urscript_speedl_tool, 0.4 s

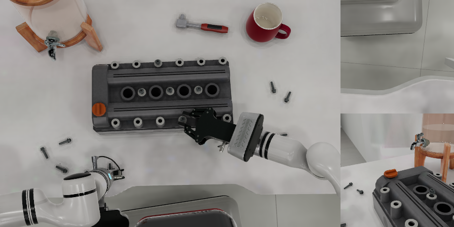R 39 867 158, -81 47 35, 39 0 92, 22. L -160 959 34, -1 99 17, -99 1 -11, 12. Camera 972, 0 98 20, 100 0 0

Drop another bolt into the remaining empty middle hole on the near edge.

speedl(in_tool([0.036, 0.027, -0.043, 0.10, -0.09, -0.22]), a=5) # right
rq_move(162) # right
speedl(in_tool([-0.014, -0.011, -0.055, 0.11, 0.09, -0.22]), a=5) # left
rq_move(255) # left
